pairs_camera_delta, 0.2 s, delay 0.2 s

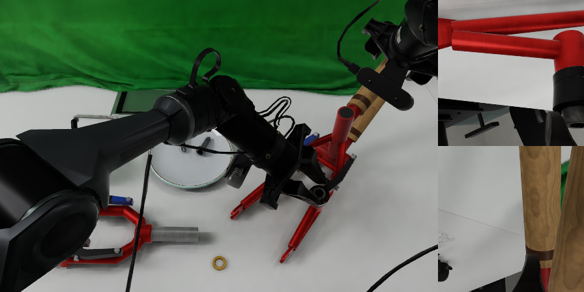R 311 -146 558, 29 4 96, -74 -63 24, 60. L 154 69 512, 72 57 40, 46 -82 35, 32. Camera 536, 3 -67 -75

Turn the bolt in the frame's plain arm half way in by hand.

R: position x=+4 y=-3 z=+39 rotation rx=+0.1 ry=-1.8 rz=-1.3 grip=-1 | L: position x=+2 y=+2 z=-4 rotation rx=+13.0 ry=-21.7 rz=+10.1 grip=+1
